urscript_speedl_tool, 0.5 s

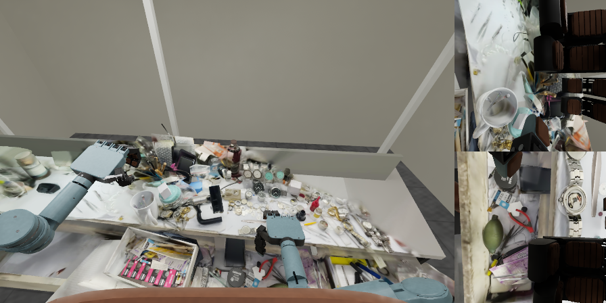R 146 680 326, -12 96 -24, -50 -27 -83, 129, tips -77 -48 122, -117 -191 103, -93 -205 97, -14 -82 62, 5 -92 53. L -328 447 453, -3 97 25, -11 -25 96, 36, tips -73 78 104, -75 122 111, -53 135 111, -12 83 62, 8 92 53. Base. Camera 698, 0 63 78, 100 1 0

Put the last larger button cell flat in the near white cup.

speedl(in_tool([0.000, -0.006, 0.004, 0.00, 0.00, 0.00]), a=5) # right
rq_move(25) # right
set_thumb([0.000, 0.000, 0.000]) # right
set_index([0.000, 0.000, 0.000]) # right
set_middle([0.000, 0.000, 0.000]) # right
set_ring([0.000, 0.000, 0.000]) # right
set_little([0.000, 0.000, 0.000]) # right
speedl(in_tool([0.000, 0.000, 0.000, 0.00, 0.00, 0.00]), a=5) # left
rq_move(192) # left
set_thumb([0.000, 0.000, 0.000]) # left
set_index([0.000, 0.000, 0.000]) # left
set_middle([0.000, 0.000, 0.000]) # left
set_ring([0.000, 0.000, 0.000]) # left
set_little([0.000, 0.000, 0.000]) # left
set_base([0.000, 0.000, 0.000])
